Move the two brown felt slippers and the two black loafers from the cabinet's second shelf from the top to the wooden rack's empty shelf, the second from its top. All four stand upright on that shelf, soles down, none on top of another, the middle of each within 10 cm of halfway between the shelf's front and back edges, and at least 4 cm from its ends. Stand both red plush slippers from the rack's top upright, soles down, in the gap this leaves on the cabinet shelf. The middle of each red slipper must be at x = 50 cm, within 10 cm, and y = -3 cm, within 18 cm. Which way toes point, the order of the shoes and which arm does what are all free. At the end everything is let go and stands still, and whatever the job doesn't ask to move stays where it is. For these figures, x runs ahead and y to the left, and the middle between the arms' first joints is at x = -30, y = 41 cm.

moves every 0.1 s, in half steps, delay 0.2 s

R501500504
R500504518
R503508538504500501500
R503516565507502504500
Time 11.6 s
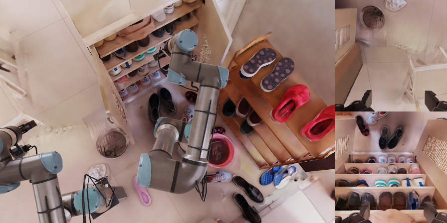C573 R494753405473588538416498445087 L343751310476588540414500449087

R506524591510502506500
R505534616512502507500
R507544638514502509500
R509554654517502510500
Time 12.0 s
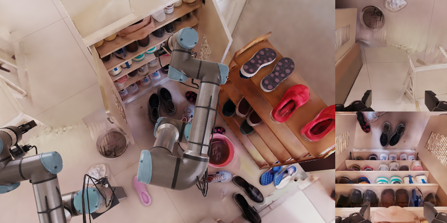C573 R494755412472587540416498446087 L343751310476588540414500449087

R507566667519502510500
R507578673519502512500
R505588676522502513500
R503600674522500513500
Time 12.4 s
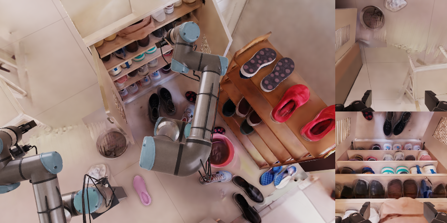C573 R495760429469583546416499446087 L343751310476588540414500449087

R499610667524500515500
R497620657524500515500
R494626644524500515500
R492632629524498515500
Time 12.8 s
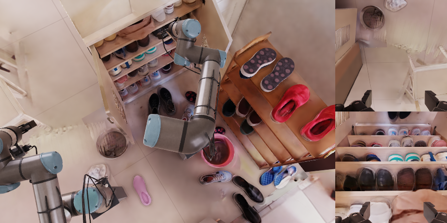C573 R496772450465577554416499446087 L343751310476588540414500449087

R488634612524498515500
R486634594524498515500
R483632576522498515500
R481628558522496513500
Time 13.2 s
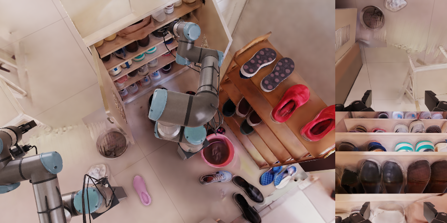C573 R495787467460569561416499446087 L343751310476588540414500449087

R479622542520496514500
R478614528519496512500
R477604516517496512500
R479592507517496510500
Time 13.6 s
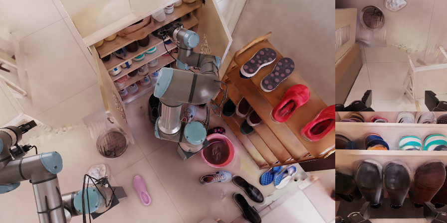C573 R492802475456560566417499445087 L343751310476588540414500449087

R481580498514496509500
R483568496512496507500
R486554493510498506500
R490538494507498504500
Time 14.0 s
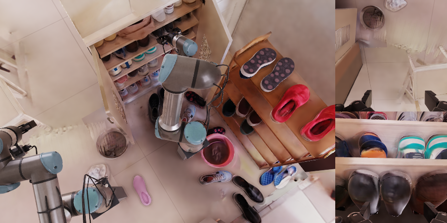C573 R490814476452554569418500443087 L343751310476588540414500449087

R495524495
R497514497
R500508498
R500504500
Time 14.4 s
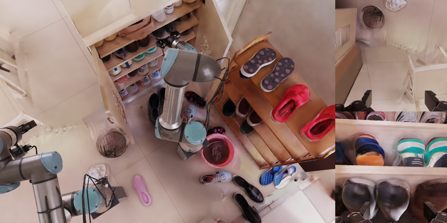C573 R488819476450550571418500442087 L343751310476588540414500449087

hold
hold
hold
hold
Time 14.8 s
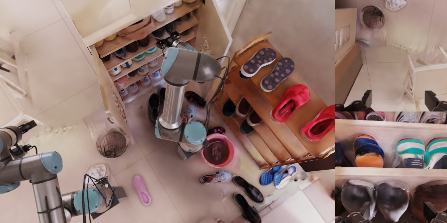C573 R488820475450550571418500442087 L343751310476588540414500449087

hold
R494504510498502500495
R486508518498502500495
R479512526500502500495
R473514531
R471514534
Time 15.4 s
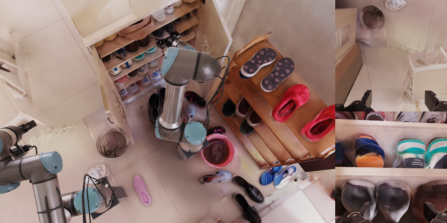C573 R488820476450550571418500443085 L343751310476588540414500449087

R469516534500502500500
R471516534
R471514532
R475514531500502498500
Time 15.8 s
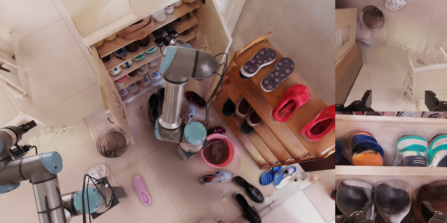C573 R485822480451550571418500443082 L343751310476588540414500449087

R476512528
R477512526
R478510522500502500500
R483508516
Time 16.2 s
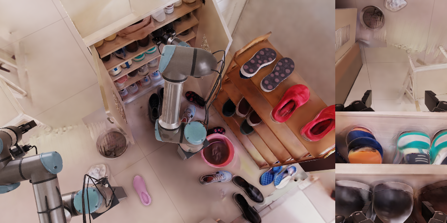C573 R482823484452550572417500444082 L343751310476588540414500449087

R485508514
R487506513
R487508513
R487508513
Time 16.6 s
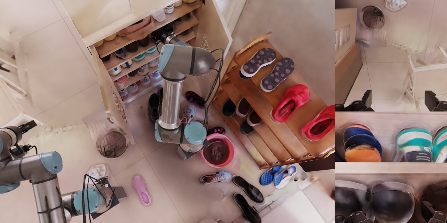C573 R480825486452550572417499445082 L343751310476588540414500449087

R488506511
R488506511
R490506509
R490506509
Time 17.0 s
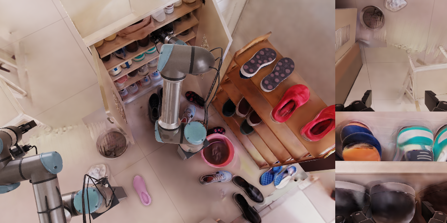C573 R479826488452550572417499445082 L343751310476588540414500449087

R490504509
R489504507
R491504506
R491504504
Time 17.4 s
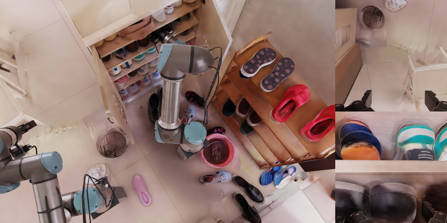C573 R478826489452550572417500445082 L343751310476588540414500449087

R491504504
R491506504
R491504504
R491504506
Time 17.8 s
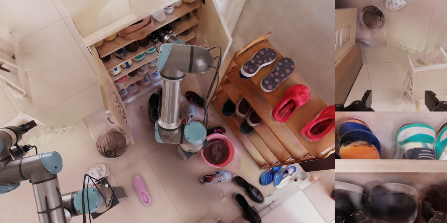C573 R477826490452550572417500445082 L343751310476588540414500449087

R491504506
R491504506
R491504506
R493504504
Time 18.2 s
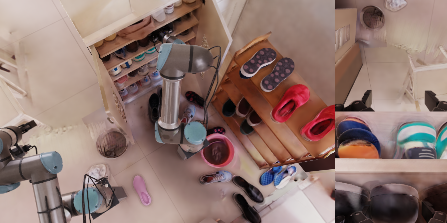C573 R477827490452550572417500445082 L343751310476588540414500449087

R494504501
R496504501
R496502499
R496502499
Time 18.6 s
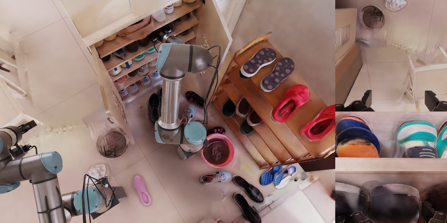C573 R476827491452550572417500445082 L343751310476588540414500449087

hold
hold
hold
hold
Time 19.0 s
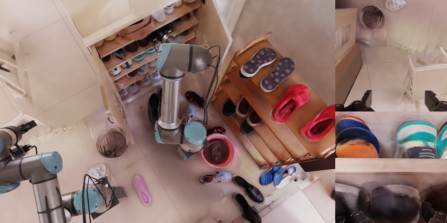C573 R476827491452550572417500445082 L343751310476588540414500449087

hold
hold
hold
hold
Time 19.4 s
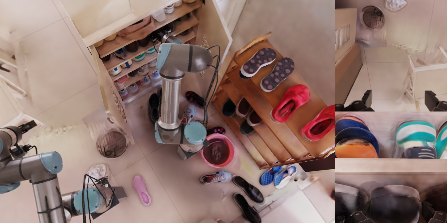C573 R476827491452550572417500445082 L343751310476588540414500449087

R502500501500500500460
R502500501500500500460
R502500500500500500460
R502500500
R502500500500500500460
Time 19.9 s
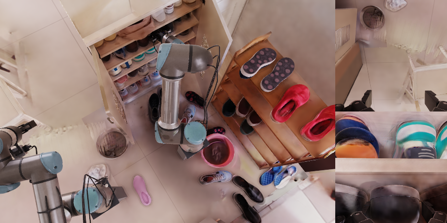C573 R476827491452550572417500445080 L343751310476588540414500449087

R502498501500500500460
R511476485500500500460
R522454470
R520454471
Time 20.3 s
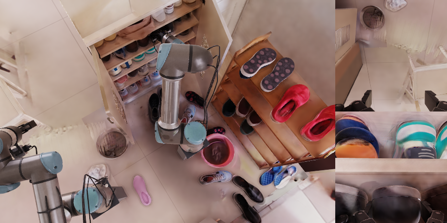C573 R476827491452550572417499445077 L343751310476588540414500449087

R515460476
R509476486
R504486493
R501492498
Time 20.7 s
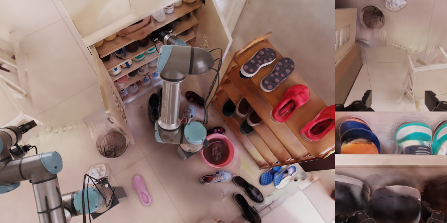C573 R478823488452550572417499445077 L343751310476588540414500449087

R500494498
R500496500
hold
hold
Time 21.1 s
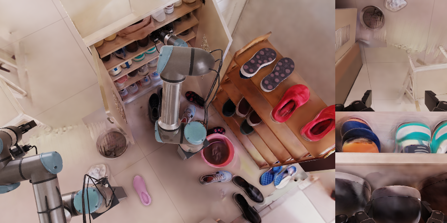C573 R478822487452550572417499445077 L343751310476588540414500449087

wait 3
R500498498500502500490
R502492489496508499490
R504482474487516499490
R507472451479526499490
R513462425471536499490
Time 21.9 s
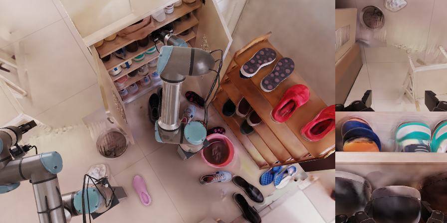C573 R479821487453551572416499446077 L343751310476588540414500449087

R522456396467546498490
R535452362462556495490
R549450330459566491490
R566452295460574489490
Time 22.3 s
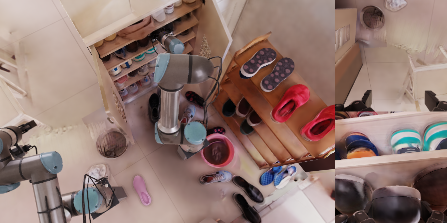C573 R480817479463558572410495458077 L343751310476588540414500449087

R585456263463580484490
R571470310472562486490
R587474292477564483490
R602480276481566480490
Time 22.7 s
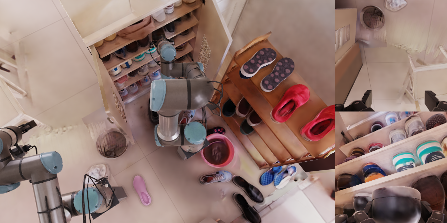C573 R487811457486571569401494487077 L343751310476588540414500449087

R624480248486574475490
R602486294490558478490
R615488285496560474490
R623490285501558471490
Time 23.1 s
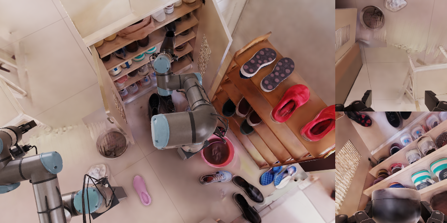C573 R498808431510577562401501514077 L343751310476588540414500449087

R635492276505560468490
R610494325506546474490
R611496331510544473490
R606496345512540472490
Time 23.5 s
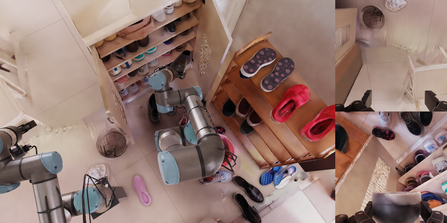C573 R513806406534575556408512538077 L343751310476588540414500449087

R606496351515538470490
R599496365516534471490
R584496389515528476490
R563498421512520481490
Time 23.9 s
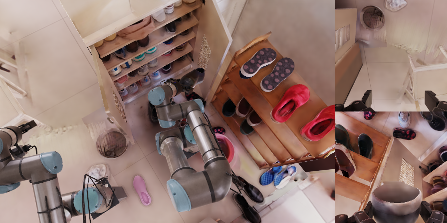C573 R525806386551568552418520554077 L343751310476588540414500449087

R539500449507514488490
R524500472504508493490
R511500485503504495490
R506500492
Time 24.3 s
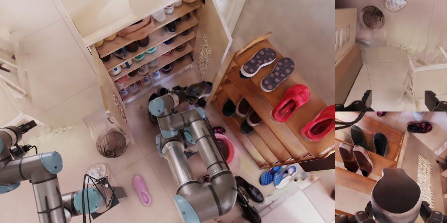C573 R534805376562561550426524563076 L343751310476588540414500449087

R503500495
hold
hold
hold
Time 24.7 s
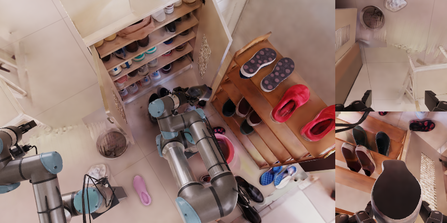C573 R535805374563559550427524564076 L343751310476588540414500449087

hold
R500502502
R505504505499504502490
R511508512499508504490
R519514520498512507490
R529518528498518509490
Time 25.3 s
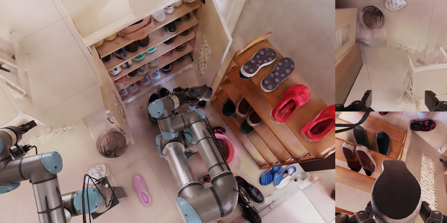C573 R535805374564559550427524564076 L343751310476588540414500449087

R541522533498522511490
R555528540499526513490
R569532545499530513490
R584538548499534515490
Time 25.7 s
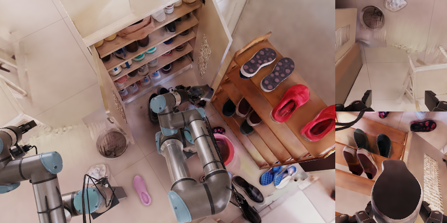C573 R538807377565562545431522569076 L343751310476588540414500449087

R600540548500538516490
R618542547502542518490
R636544543504544517490
R653546535508544517490
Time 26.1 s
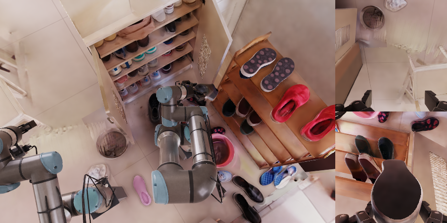C573 R547812382567566536440519578076 L343751310476588540414500449087

R669546525510546514490
R684544511512546514490
R698544493513546511490
R708542474514548507490
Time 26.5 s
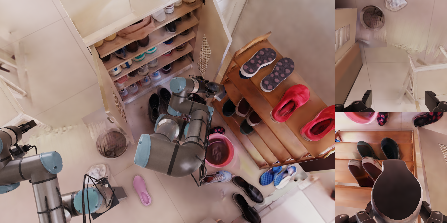C573 R565817387567570525454513588076 L343751310476588540414500449087

R717540452515548504490
R719536428516546500490
R716534405516546498490
R710530381515544494460
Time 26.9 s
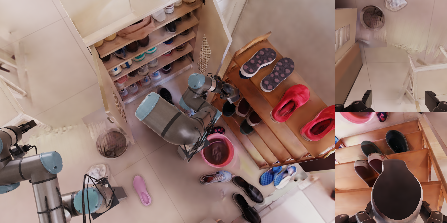C573 R589822385569571515472507596075 L343751310476588540414500449087

R701526361514544490460
R686524342512542489460
R671520329509540487460
R650516320507540486460
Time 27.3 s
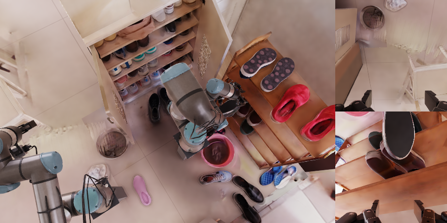C573 R614826373572569506491501600057 L343751310476588540414500449087

R500500500500500500460
R500500500500500500460
R475498533499492502474
R481498523499494502484
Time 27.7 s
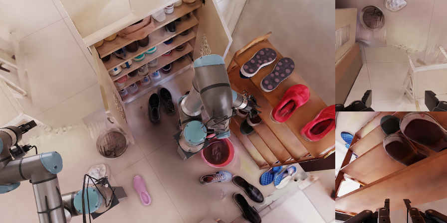C573 R630828357575566498504498600021 L343751310476588540414500449087

R492500510500498500491
R497500505
hold
hold
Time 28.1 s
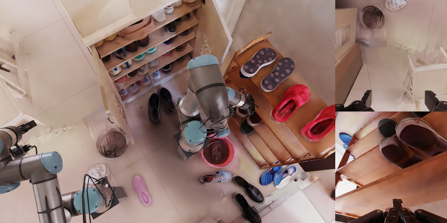C573 R628827360575567500501498600000 L343751310476588540414500449087

hold
hold
hold
R494508508501500504500
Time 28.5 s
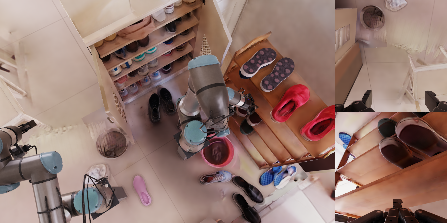C573 R627827360575566500501498600000 L343751310476588540414500449087

R473534525503500512500
R440570550504500524500
R398610572503502536500
R352646585497502548500
R311670585490504554500
R340636563489504542500
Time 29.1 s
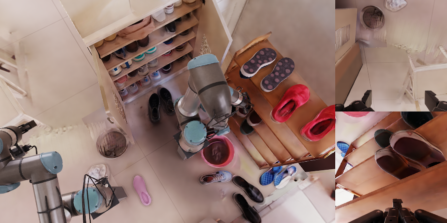C573 R621835365569573501502497600000 L343751310476588540414500449087

R320640546481504540500
R306636524471504534500
R290636501464502529500
R292626480458500521500
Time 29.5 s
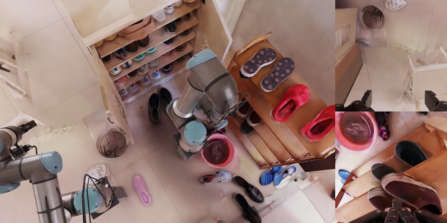C573 R601853374553585497504501600000 L343751310476588540414500449087

R310608462456498513500
R345582453460496504500
R389556457469496499500
R430534467479498497500
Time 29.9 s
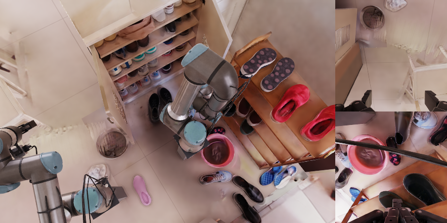C573 R576868374544588483503517598000 L343751310476588540414500449087

R460518481489498497500
R481510488493500498500
R490504494
R495502497
